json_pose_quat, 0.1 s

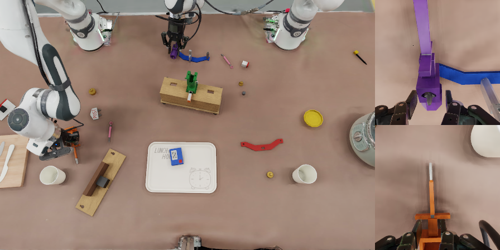R 582 -526 31, -5 -1 -100, 33 -94 -1, 27. L 102 -75 37, 48 -12 -87, 25 97 0, 42. Camera 852 20 1050, -33 -2 -94, -1 100 -2
{"right": {"position": [0.582, -0.526, 0.031], "rotation": [0.002, 0.986, 0.167, -0.028], "gripper": 0.027}, "left": {"position": [0.102, -0.075, 0.037], "rotation": [0.257, 0.119, 0.958, -0.032], "gripper": 0.042}}

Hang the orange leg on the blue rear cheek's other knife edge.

{"right": {"position": [0.582, -0.527, 0.024], "rotation": [0.006, 0.985, 0.170, -0.028], "gripper": 0.028}}
